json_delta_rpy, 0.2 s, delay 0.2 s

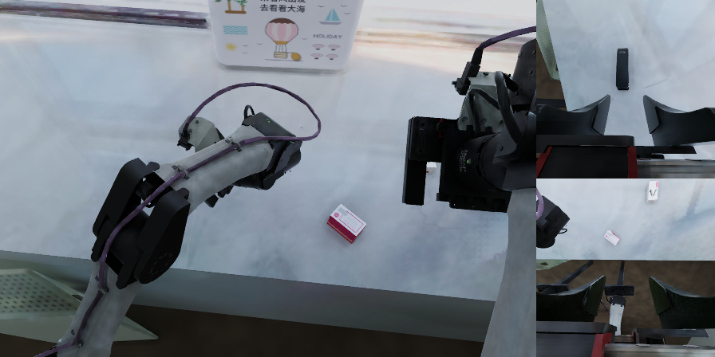R 274 -277 320, 46 0 -89, 1 -100 0, 87. L 389 104 84, 29 82 -50, 94 -35 -2, 65. Camera 35 -72 770, 47 5 -88, 11 -99 0

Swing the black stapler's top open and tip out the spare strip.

{"left": {"position": {"x": 5.0, "y": 14.8, "z": -13.5}, "rotation": {"roll": -0.4, "pitch": -0.8, "yaw": -0.7}, "grip": 0.69}}
